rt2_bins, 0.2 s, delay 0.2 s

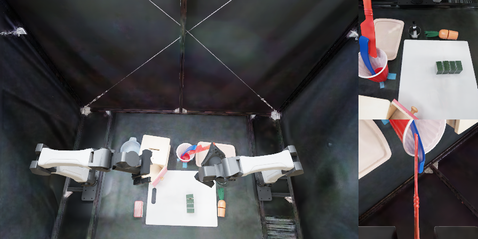R 116 -166 265, 71 24 -67, 27 78 56, 6. L -8 123 249, -1 -75 -67, -100 1 1, 74. Camera -237 0 1246, 44 -1 -90, 0 -100 1

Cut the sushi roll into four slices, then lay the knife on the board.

0 128 129 127 128 128 128 255 128 128 128 128 128 128 0
